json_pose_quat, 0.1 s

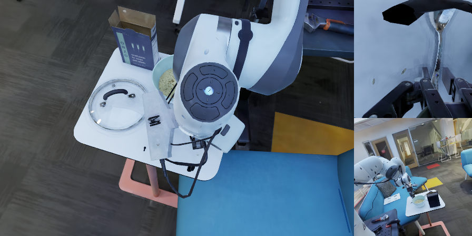R 405 469 20, 2 -31 -95, 22 -92 31, 21. Camera 429 732 573, 3 -45 -89, -100 -7 1
{"arm": {"position": [0.405, 0.469, 0.020], "rotation": [0.159, 0.981, 0.112, -0.007], "gripper": 0.021}}

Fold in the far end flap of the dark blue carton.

{"arm": {"position": [0.406, 0.478, 0.064], "rotation": [0.156, 0.984, 0.088, -0.011]}}
